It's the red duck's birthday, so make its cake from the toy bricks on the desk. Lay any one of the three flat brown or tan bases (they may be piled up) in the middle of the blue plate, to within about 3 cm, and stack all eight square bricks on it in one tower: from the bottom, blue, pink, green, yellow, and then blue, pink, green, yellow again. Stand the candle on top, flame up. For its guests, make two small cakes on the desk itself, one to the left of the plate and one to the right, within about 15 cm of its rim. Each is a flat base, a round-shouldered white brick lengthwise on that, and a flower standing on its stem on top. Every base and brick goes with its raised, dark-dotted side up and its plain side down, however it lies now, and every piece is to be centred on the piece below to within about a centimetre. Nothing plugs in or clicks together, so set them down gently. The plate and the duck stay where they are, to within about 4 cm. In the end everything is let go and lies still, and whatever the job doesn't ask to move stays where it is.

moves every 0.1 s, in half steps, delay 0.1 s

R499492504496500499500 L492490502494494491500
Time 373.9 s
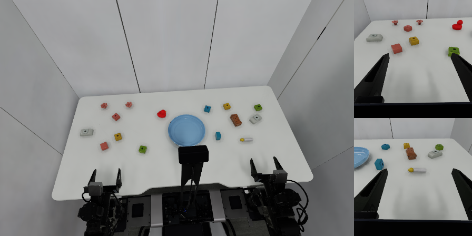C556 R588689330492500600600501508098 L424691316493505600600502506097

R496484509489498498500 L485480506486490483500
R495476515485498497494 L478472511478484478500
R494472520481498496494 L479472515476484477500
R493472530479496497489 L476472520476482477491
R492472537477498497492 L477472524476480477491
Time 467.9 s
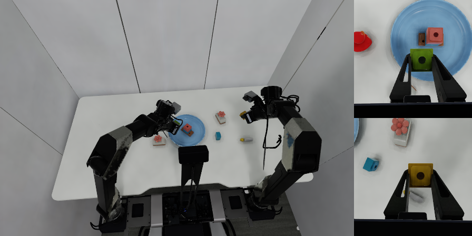C556 R577687384469582548584501554031 L496694374541577549578499437031

L522508507
L515502503
L513504501
L511506502
L513510503
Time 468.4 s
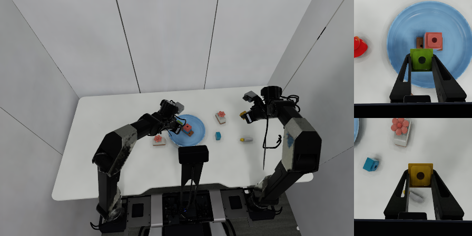C556 R577687384469582548584501554031 L499696375541577549577499436031

L513512501
L510508498
L505502497
L504498499
L504496499
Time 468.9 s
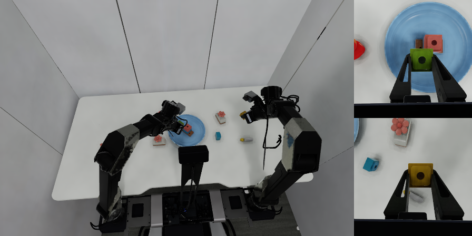C556 R577687384469582548584501554031 L500698376541577549577499436031

L504496499
L504498499
L504498499
L504498499
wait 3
L513500501
L528502504
L538508505
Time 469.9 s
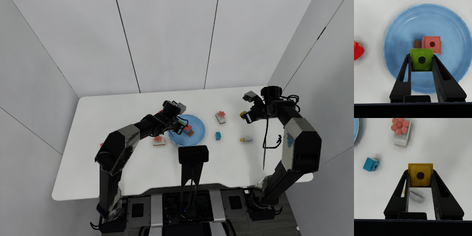C556 R577687384469582548584501554031 L502697376541576550577499437031

L543516506500502502490
L534522504
L525526502
L513522503
L505518503
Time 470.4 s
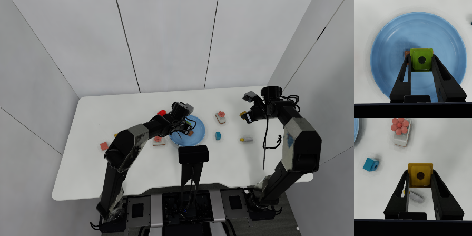C556 R577687384469582548584501554031 L509701377541576550577500436031

L500512500
L498508499
L498504500500500500516
L500502500500500500516
L498502500500500500511
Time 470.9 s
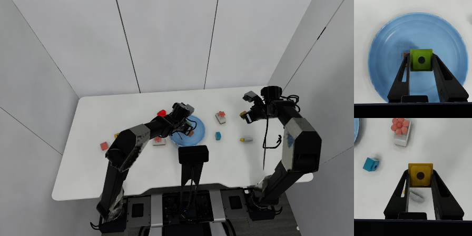C556 R577687384469582548584501554031 L510702378542576550577500436039

hold
hold
hold
hold
R492500500500496500490 L495486495
R484500500500494500490 L489470488
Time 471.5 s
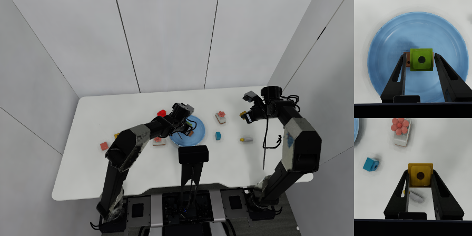C556 R577687384469582548584501554031 L510702377541576550577500436045

R473502498500492500490 L475456483494502508500
R464502496500490500490 L465444484489506513500
R460502497500490500490 L450454487486508518500
R458502498500492500490 L432470491484506520500
R463502499500494500490 L435484493486504518500
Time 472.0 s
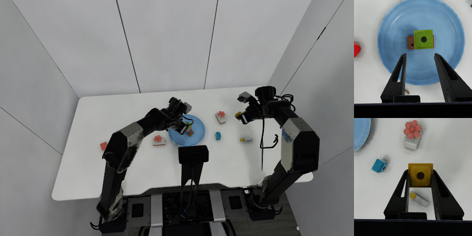C556 R570687383465582545580501560031 L501694372534585540573503432045

R461504499500492500490 L435490493487504515500
R457504500500492500490 L430498490486506518500
R454506499500492500490 L423498489484504518500
R452506497500492498490 L423500489485504516506
R450504498500492498490 L423504489486504518506
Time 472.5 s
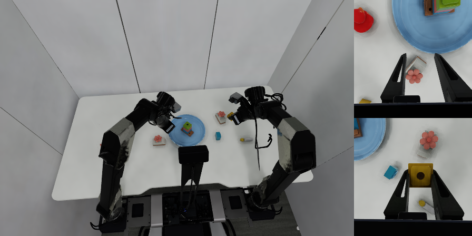C556 R560687382463582544577501564031 L484693369522594527568505427046

R448504498500490500490 L421506488486504518500
R467502500 L452502495490502511500
R467504500 L450504496490500511500
R457504500500496500490 L437506493489504515500
R446504498500490500490 L419510488486504518500
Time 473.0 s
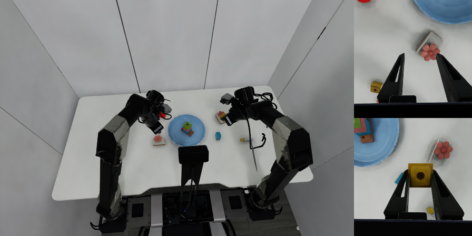C556 R551688381461582542574501567031 L470694366511598516564506423050

R465504500500494500490 L447506494490502511500
R467504500500494500490 L449508494490500511500
R459504500 L436512489487504515500
R448504498500492500490 L421514488486504518500
R465504498500494500490 L449508492490500511500
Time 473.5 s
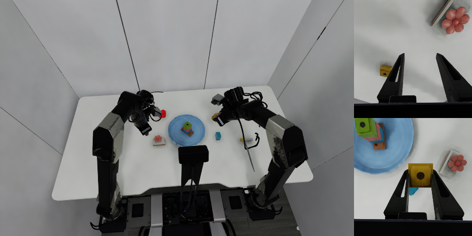C556 R541688380459582540570501571031 L454696364499600507560506420051

R467504500500496500490 L450510489490500511505
R459504500500494500490 L437512486487506513505
R448506498500492498490 L422514484483504516500
R467504498 L449510492490500511500
R468504497 L451512491490500511500
